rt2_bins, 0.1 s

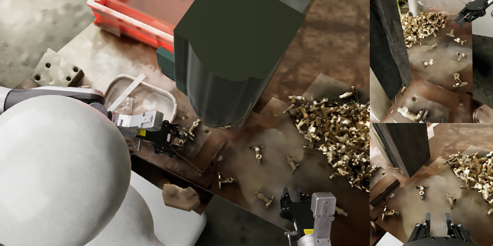R 305 -355 133, 64 50 -58, 57 -82 -7, 25. L 276 -43 65, 35 -77 -54, -91 -41 0, 22. Camera 84 -183 1167, 21 14 -97, 54 -84 0

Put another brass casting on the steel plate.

0 137 139 115 122 118 144 166 136 131 132 128 129 128 152
